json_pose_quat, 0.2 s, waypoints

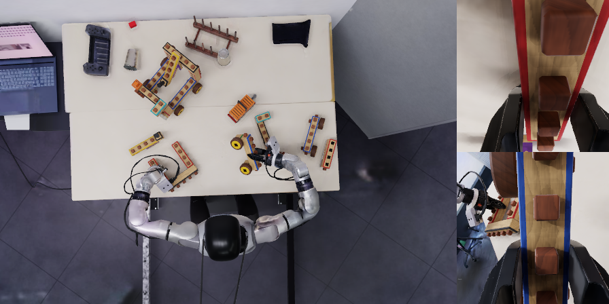R 291 -125 137, 32 88 -35, 56 -47 -68, 31. L 256 287 21, 15 10 -98, -51 86 1, 31. Camera 240 -24 1505, 5 -1 -100, -9 -100 0
{"right": {"position": [0.291, -0.125, 0.137], "rotation": [0.485, -0.804, -0.169, -0.300], "gripper": 0.031}, "left": {"position": [0.256, 0.287, 0.021], "rotation": [0.086, -0.265, 0.960, 0.028], "gripper": 0.031}}

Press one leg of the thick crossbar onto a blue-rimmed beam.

{"right": {"position": [0.290, -0.124, 0.137], "gripper": 0.000}, "left": {"position": [0.257, 0.286, 0.027], "rotation": [0.087, -0.265, 0.960, 0.025], "gripper": 0.000}}
